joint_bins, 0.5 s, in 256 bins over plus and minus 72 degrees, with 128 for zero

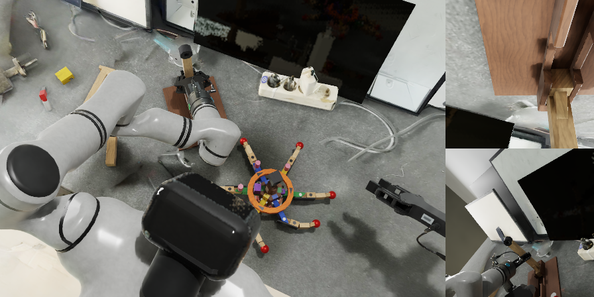R joints 14 71 -93 -64 133 86 -49, 339 -201 288, 23 90 -38, 60 -44 -67, 42. L joints -54 -110 155 63 -6 -92 -312, 455 309 100, 59 63 -51, -73 68 0, 22. Camera 2 -65 1013, 32 19 -93, 51 -86 0

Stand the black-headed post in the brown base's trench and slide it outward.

128 128 128 128 128 128 128 167 128 129 128 127 128 130 129 1
